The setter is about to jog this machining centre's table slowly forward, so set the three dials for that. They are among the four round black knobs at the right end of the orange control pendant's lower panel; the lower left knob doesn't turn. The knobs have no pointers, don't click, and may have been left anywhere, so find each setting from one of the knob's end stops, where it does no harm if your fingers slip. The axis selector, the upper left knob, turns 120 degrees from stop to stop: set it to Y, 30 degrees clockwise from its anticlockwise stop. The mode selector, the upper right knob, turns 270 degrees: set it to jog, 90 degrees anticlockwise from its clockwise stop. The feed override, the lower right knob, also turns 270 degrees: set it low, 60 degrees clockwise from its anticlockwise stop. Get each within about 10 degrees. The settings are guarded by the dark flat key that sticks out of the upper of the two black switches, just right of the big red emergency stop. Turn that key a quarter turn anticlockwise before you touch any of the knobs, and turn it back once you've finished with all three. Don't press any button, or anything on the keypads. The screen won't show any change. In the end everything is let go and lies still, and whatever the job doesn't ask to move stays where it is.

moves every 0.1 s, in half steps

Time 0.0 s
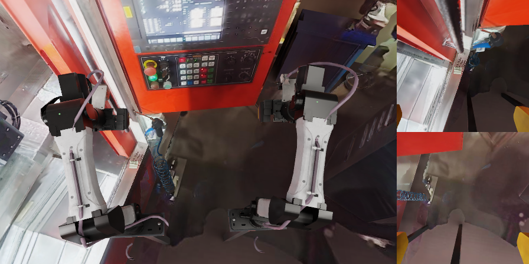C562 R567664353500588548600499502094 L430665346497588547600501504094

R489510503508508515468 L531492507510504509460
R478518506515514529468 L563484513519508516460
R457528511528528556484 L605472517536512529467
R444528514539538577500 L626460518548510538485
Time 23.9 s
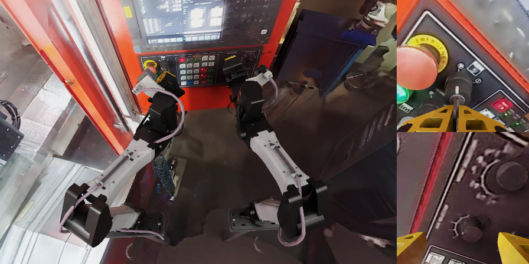C562 R532650391490498600549587506061 L475651383489502599573432509002

R537530494511504333500
R535528493512502331500 L498496501
R533524493512500331500 L498496501
R534524491512500331500 L498496501
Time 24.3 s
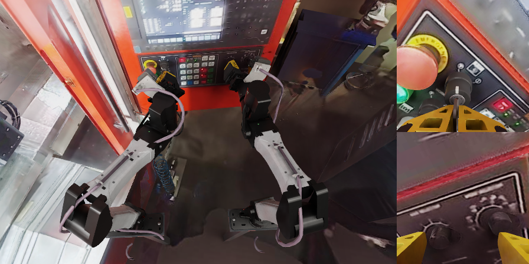C562 R537650392491498600596525509061 L475651383489502599573432509002

R532526490512500331500 L498496501
R531526492512500331500 L498496501
R531526492512500331500 L498496501
R528524495512500331500 L498496501
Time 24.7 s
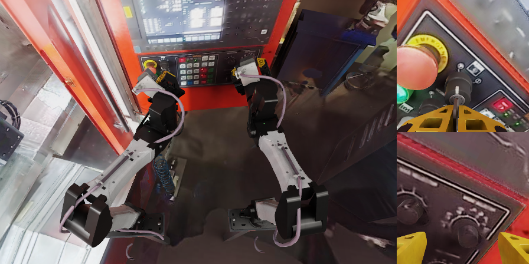C562 R543651392491498600585447507061 L475651383489502599573432509002

R526524497512500331500 L498496501
R519524505512500331500 L498496501
R513524512514500332500 L498496501
R507524521511500341500 L498496501
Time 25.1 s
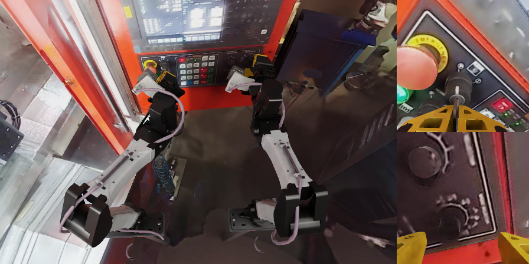C562 R546651394490499599520402501061 L475651383489502599573432509002

R502522523510502351500 L498496501
R500512521509500386500 L498496501
R502498515510500420500 L498496501
R504492509507498452500 L498496501
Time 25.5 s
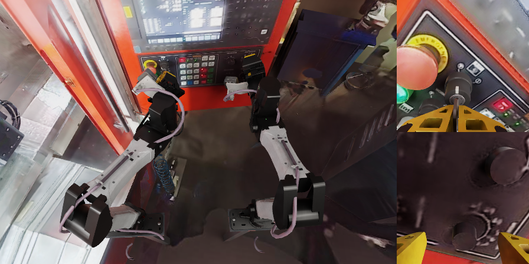C562 R546654397489502599466406498061 L475651383489502599573432509002

R505494504505498474500 L498496501
R504496501502498486500 L498496501
R506498502500500492500 L498496501
R506498502 L498496501
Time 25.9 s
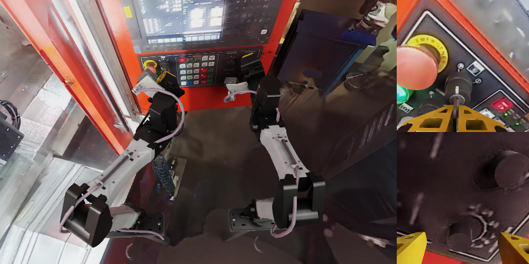C562 R546653397489501599459409496061 L475651383489502599573432509002

R506502502 L498496501
R506504502 L498496501
R506504502 L498496501
R506504500
R506504500 L498496501
R506504502 L498496501
R506504502 L498496501
R506504502 L498496501
R506504502 L498496501
R506504500 L498496501
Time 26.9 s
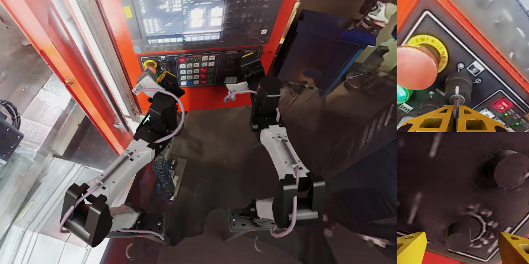C562 R546653397489501599458409496061 L475651383489502599573432509002

R506504500 L498496501
R502502501 L498496501
L498496501
L498496501
L498496501
L498496501
L498496501
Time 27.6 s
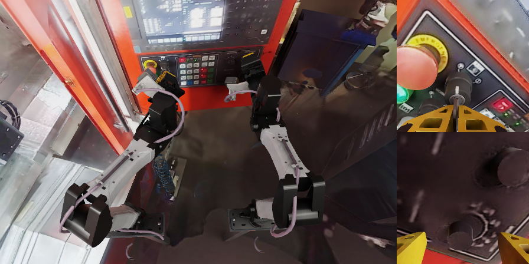C562 R546653398489501599458409496061 L475651383489502599573432509002

L498496501
L498496501
R500504500500500500468 L498496501
R498508501499498502468 L498496501
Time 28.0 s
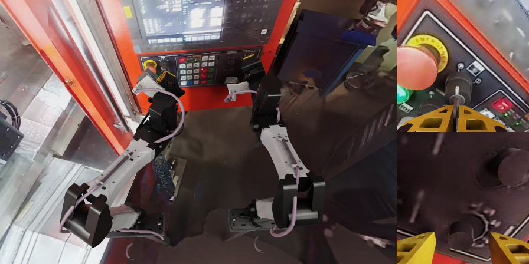C562 R546653398489501599458409496045 L475651383489502599573432509002

R498508501499498502469 L498496501
R498506501500500500484 L498496501
R498504499502500501492 L498496501
R500506500499500502493 L498496501
R500506500499500502493 L498496501
R500506500 L498496501
R500506500495500546490 L498496501
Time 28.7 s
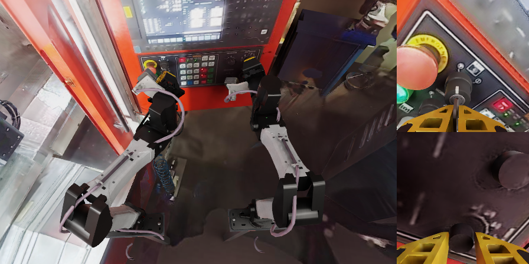C562 R546653398488501599459409496021 L475651383489502599573432509002

R500506500491500593490 L498496501
R500506500486498633490 L498496501
R500506500482498653490 L498496501
R500500500500500500504 L498496501
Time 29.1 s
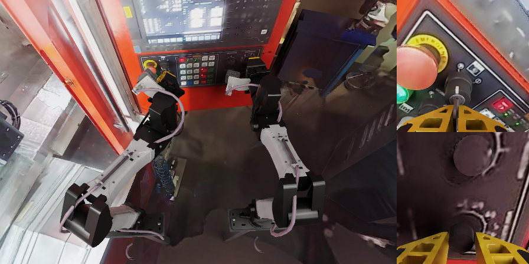C562 R546654398488501599499400501021 L475651383489502599573432509002

R500500500500500500490 L498496501
R500500500501500490493 L498496501
R500500500501500504493 L498496501
R500500500494500550493 L498496501
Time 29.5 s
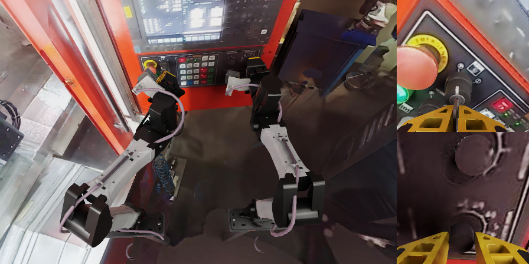C562 R546654398488501599497400501021 L475651383489502599573432509002

R500500500490498597490 L498496501
R500498500485498635490 L498496501
R500500500483498659490 L498496501
R500498500480498675504 L498496501
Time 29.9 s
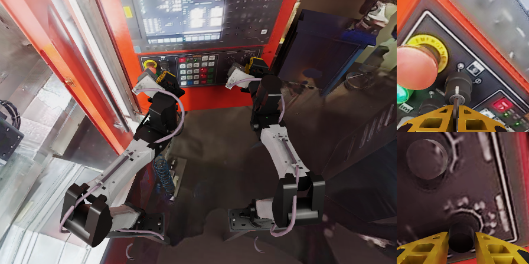C562 R546654398488501599543410506021 L475651383489502599573432509002

R500498500479498687490 L498496501
R500498500483498651493 L498496501
R500498500488500611493 L498496501
R500496500493500577493 L498496501
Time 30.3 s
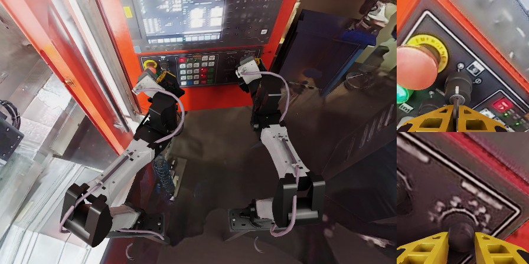C562 R546654398488502599584447511021 L475651383489502599573432509002

R500496500497500547490 L498496501
R500496500499500535490 L498496501
R500496500498500531490 L498496501
R500496500498502531490 L498496501
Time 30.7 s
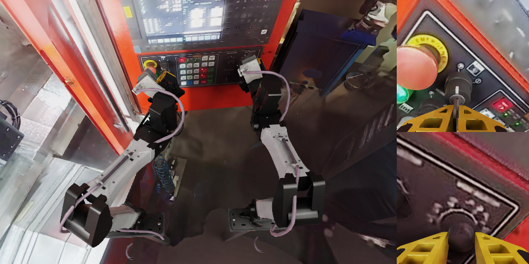C562 R546654398488502599587451512021 L475651383489502599573432509002

R500496500498500529490 L498496501
R500496500498500529490 L498496501
R500496500499500527490 L498496501
R500496500499502527490 L498496501
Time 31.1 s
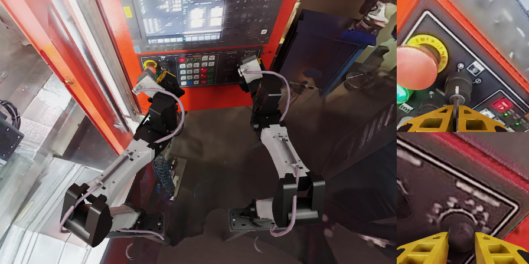C562 R546654398488502599587452512021 L475651383489502599573432509002

R500496500499502527490
R500496500503502488490 L498496501
R500496500507502452490 L498496501
R500496500511502416490 L498496501
R498496499514502390490 L498496501
R498496499516502376490 L498496501
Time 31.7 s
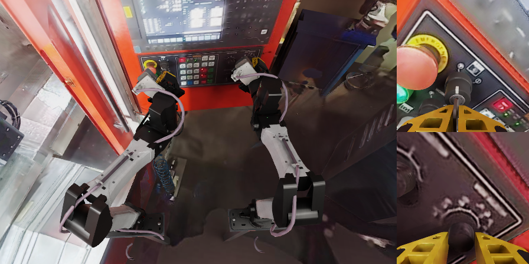C562 R546654398487502599564424510021 L475651383489502599573432509002

R498496499518502370490 L498496501
R500496500518502368490 L498496501
R500498500519502366490 L498496501
R498498499517502366490
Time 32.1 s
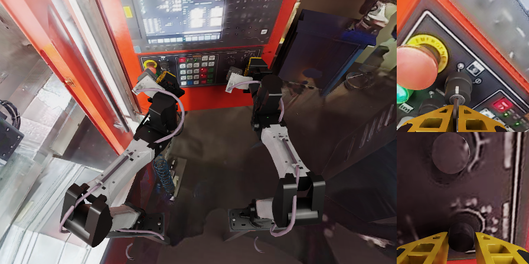C562 R546654398487502599506400503021 L475651383489502599573432509002

R498500499517502366490 L498496501
R498500499513502402490 L498496501
R498500499509502438490 L498496501
R498500499504502470490 L498496501
